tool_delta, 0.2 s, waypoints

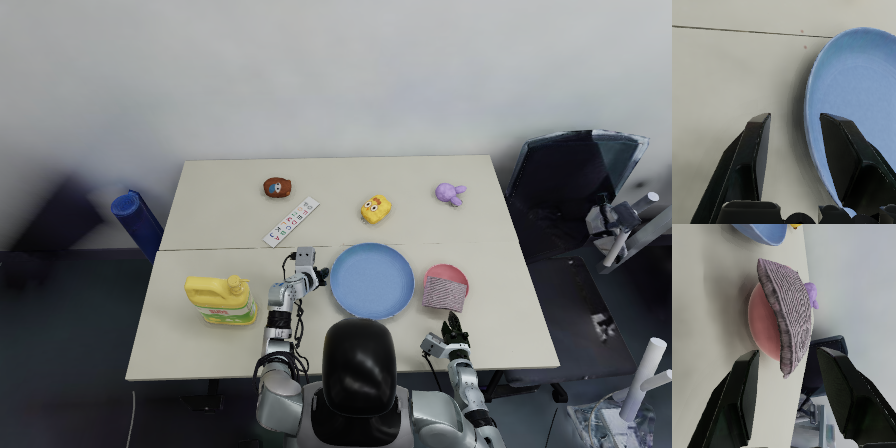R 317 1023 360, 1 30 95, 21 -93 29, 40. L -34 1026 508, 38 68 63, 92 -35 -18, 33. Camera 1098, 1 84 55, 100 -1 0

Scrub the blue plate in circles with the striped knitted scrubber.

R500497500496499496500 L513511509499502501499
